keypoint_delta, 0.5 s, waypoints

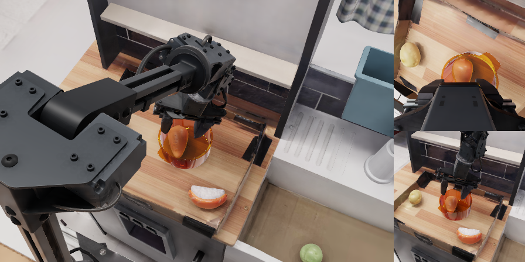R -22 545 320, -28 96 1, 96 28 -1, 41. Camera 751, 0 87 50, 100 0 0

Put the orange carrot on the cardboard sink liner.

R488533500517508501509499500
